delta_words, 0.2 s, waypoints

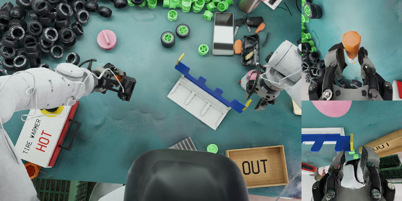R 325 1172 204, -16 96 -23, 81 0 -58, 34. L -109 1202 285, 50 82 27, -30 46 -84, 26. Camera 1299, 0 99 17, 100 0 0

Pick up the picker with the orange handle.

R close 1 L left 4 up 5 near 5 tipnear 3 ccw 7 tipright 7 close 26
